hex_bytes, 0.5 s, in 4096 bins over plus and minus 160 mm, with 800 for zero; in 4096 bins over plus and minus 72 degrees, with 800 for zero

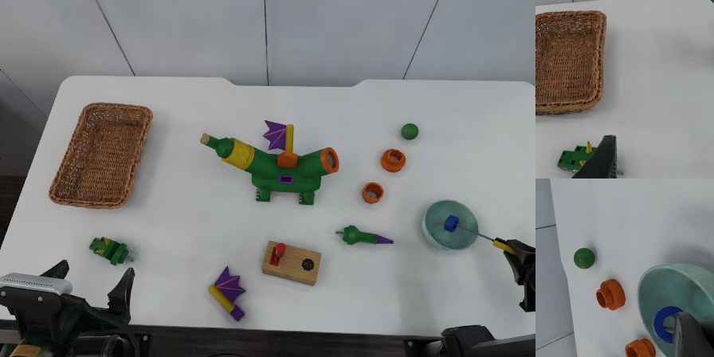R 468 725 195, -11 60 79, 0 80 -60, 18. L -281 566 120, 10 51 86, 99 1 -12, 99. Camera 855, -2 90 44, 100 3 0

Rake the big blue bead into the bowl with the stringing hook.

7FD72E85080A7C2598FFF800800800800800800000
